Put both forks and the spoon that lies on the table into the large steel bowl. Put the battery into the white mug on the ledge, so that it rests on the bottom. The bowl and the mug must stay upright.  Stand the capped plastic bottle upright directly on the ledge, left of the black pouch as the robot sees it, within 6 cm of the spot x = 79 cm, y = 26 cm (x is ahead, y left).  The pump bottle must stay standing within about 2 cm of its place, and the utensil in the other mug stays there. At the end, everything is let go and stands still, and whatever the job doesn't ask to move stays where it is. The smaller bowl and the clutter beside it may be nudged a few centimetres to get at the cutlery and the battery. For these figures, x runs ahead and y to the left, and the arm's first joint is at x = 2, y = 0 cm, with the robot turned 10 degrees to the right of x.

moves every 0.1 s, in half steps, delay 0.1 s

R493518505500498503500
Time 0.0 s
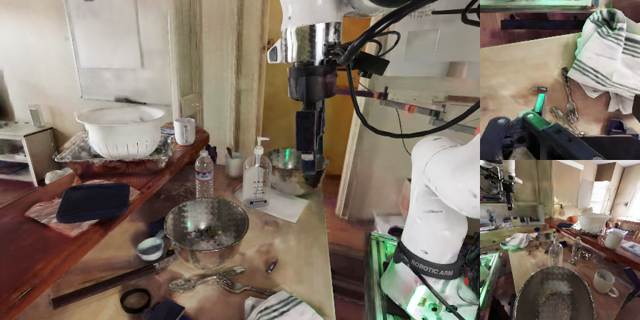C522 R534549359514599496462501408088e643481364

R485536508498498506500
R473574516496494510500
R465606522495490514500
R461636527493488518460
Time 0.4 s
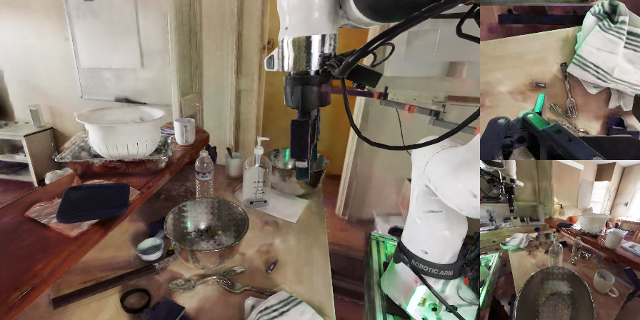C522 R530556361510599496463500407088e643480364

R462654528490488521460
R464662527489486522460
R465662525489486522460
R466662524490486523468
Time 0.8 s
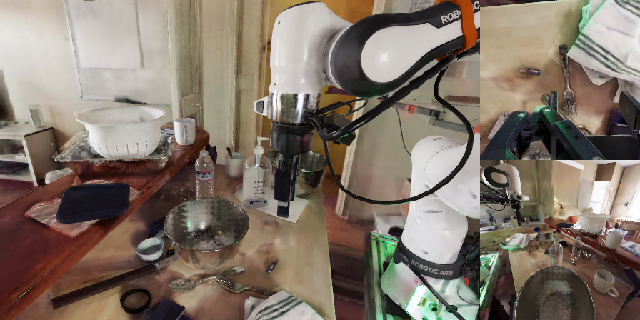C522 R524580366500600493469493405056e638478366

R466662521490486523478
R466660515492486522487
R465658512493488520500
R468640506493488518500
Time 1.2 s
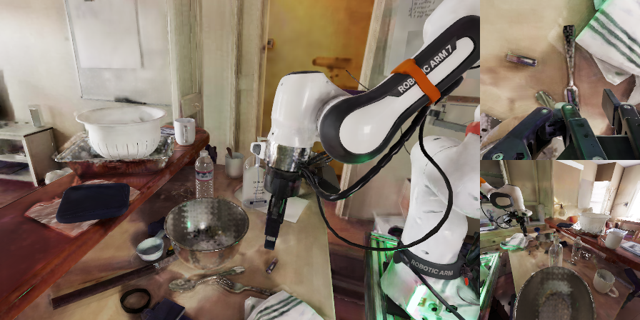C522 R519603369487599490477487404034e625475369

R470626501494490516500
R474598499495492512500
R479576497498492509500
R483546498499494504500
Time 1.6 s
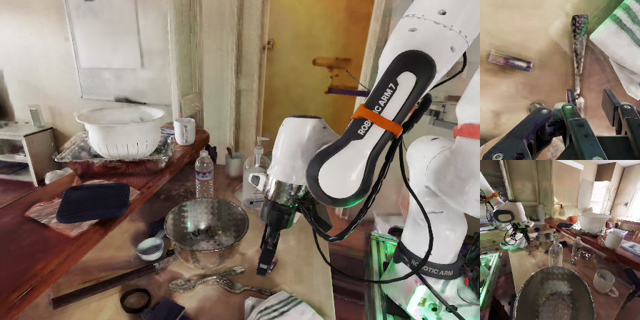C522 R516620370481597486481483403034e607473374

R483520498
R480504499
R482496500
R484494500
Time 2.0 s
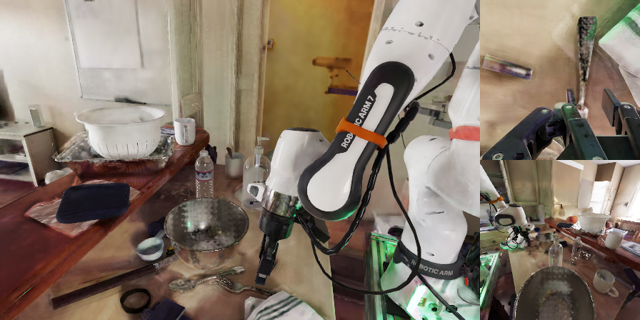C522 R516623369481597486483483403034e600474375

R487496499
R490498499
R494500500
hold
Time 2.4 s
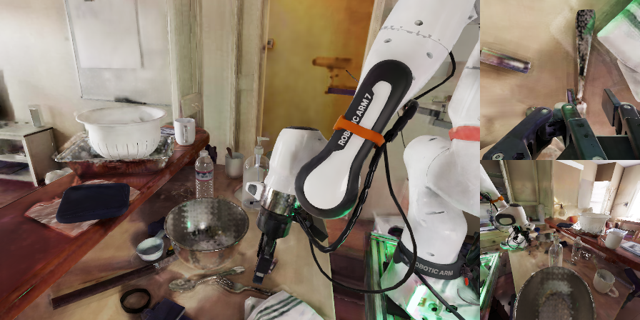C522 R514622369480597486483482403034e600474375

hold
hold
hold
hold
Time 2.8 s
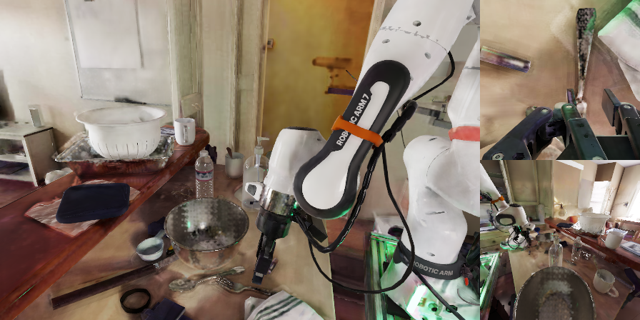C522 R514623369480597486484482403034e599474375

hold
R498504499
R496510499
R496512499
R494516500
R493518502
